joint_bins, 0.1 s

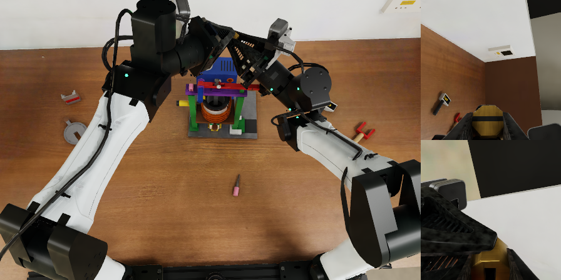R joints 13 102 61 63 -34 26, 467 -33 350, 62 73 29, 78 -58 -23, 24. L joints -22 102 96 -13 28 -67, 468 -19 356, 60 -74 -29, -1 -37 93, 25. Camera 70 30 787, 37 -2 -93, -3 -100 1

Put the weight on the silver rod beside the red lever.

128 129 129 127 126 127 93 128 128 128 128 128 128 0
